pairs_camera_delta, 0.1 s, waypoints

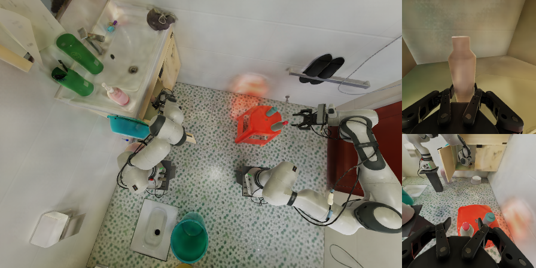R 651 -99 905, -69 -4 72, 26 -94 20, 75. L -454 -323 1231, -79 -36 50, 50 -84 19, 53. Camera 1550, -3 -23 -97

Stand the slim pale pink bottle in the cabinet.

R: position x=+48 y=+20 z=+12 rotation rx=-0.1 ry=-0.3 rz=+0.1 grip=+14 | L: position x=+0 y=+2 z=+8 rotation rx=+0.2 ry=+0.0 rz=+0.0 grip=-40
